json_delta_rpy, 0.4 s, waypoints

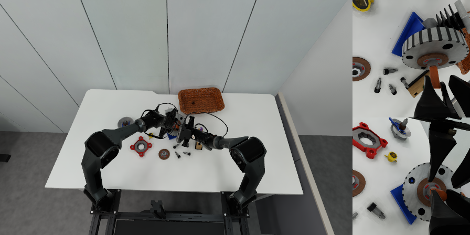R 360 -36 137, 58 64 -50, 77 -23 60, 17. L 368 -3 150, 35 -36 -87, 73 -47 49, 34. Camera -117 -13 1014, 52 -1 -85, 2 -100 2

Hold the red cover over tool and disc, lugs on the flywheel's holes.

{"right": {"position": {"x": -7.1, "y": -1.9, "z": 7.8}, "grip": 0.30}, "left": {"position": {"x": 5.9, "y": 21.8, "z": 1.6}, "rotation": {"roll": -2.0, "pitch": 3.4, "yaw": 4.3}}}
